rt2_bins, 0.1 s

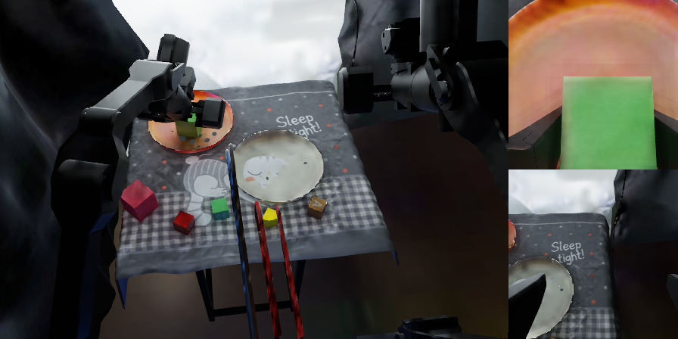R 350 -248 287, 78 0 -63, 0 -100 1, 86. L 569 92 35, 47 -13 -88, -27 -96 0, 50. Camera -128 -1 710, 62 -5 -78, -9 -100 -1

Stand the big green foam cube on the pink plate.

0 128 128 128 128 128 128 0 128 128 128 128 128 128 47
